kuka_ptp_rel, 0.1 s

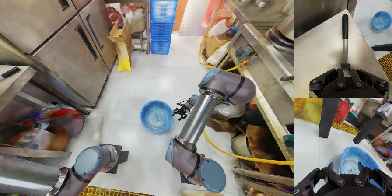R joints 64 -26 101 -114 -75 -24, 405 -250 197, -55 56 -63, 30 83 47, 88. L joints 147 -58 43 -76 -90 -92, 271 948 816, 0 0 -100, -50 -87 0, 18. Camera 57 -10 1208, 49 8 -87, 10 -99 -4

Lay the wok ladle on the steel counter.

L: PTP_REL {A1 0.00, A2 0.12, A3 -0.22, A4 0.19, A5 0.00, A6 0.00}
L: GRIP(0.1)
